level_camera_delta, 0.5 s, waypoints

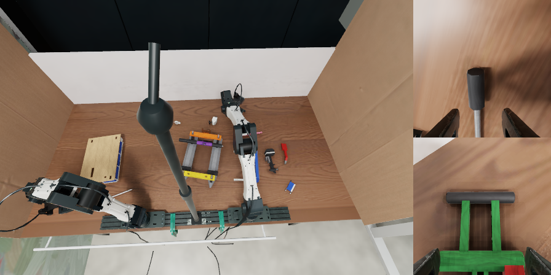R 188 956 772, 40 74 54, 80 0 -60, 69. L -603 944 201, -3 100 1, -37 -2 93, 36. Camera 1010, 0 86 52, 100 0 0

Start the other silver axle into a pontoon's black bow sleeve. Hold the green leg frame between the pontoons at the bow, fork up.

R521531527500500502499 L506547491496496498503
